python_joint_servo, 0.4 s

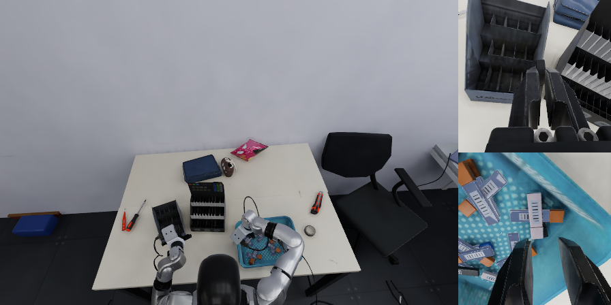R joints -90 -56 78 -7 4 18 78, 276 -111 79, -1 4 -100, 77 64 2, 27. L joints -19 34 15 -45 -94 52 77, 305 207 147, 88 19 -44, 31 -92 22, 5. Camera -92 -32 1077, 67 -2 -75, -7 -100 -3
right.servo_j([-1.567, -0.974, 1.365, -0.123, 0.074, 0.321, 1.353])
right.gripper.move(0.027)
left.servo_j([-0.337, 0.593, 0.267, -0.779, -1.649, 0.910, 1.351])
left.gripper.move(0.005)

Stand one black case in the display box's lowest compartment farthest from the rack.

right.servo_j([-1.620, -0.972, 1.462, -0.111, 0.081, 0.279, 1.324])
right.gripper.move(0.028)
left.servo_j([-0.198, 0.673, 0.289, -0.632, -1.184, 0.863, 1.048])
left.gripper.move(0.000)
